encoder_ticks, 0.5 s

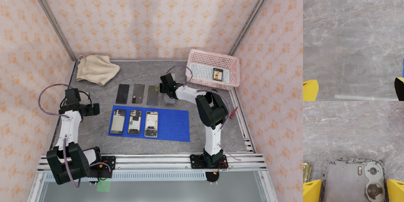R joints 30 116 75 -11 24 21, 466 -115 52, 69 -7 -72, -3 -100 8, 73. L joints 20 65 45 -41 6 10, 270 365 110, 49 4 -87, 9 -100 0, 86. Camera -166 27 945, 50 -2 -86, -1 -100 2
2385,3366,2903,1924,2324,2288,73,2271,2788,2557,1587,2118,2157,86

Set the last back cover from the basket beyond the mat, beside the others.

2396,3381,2879,1981,2350,2322,56,2271,2788,2557,1587,2118,2157,85
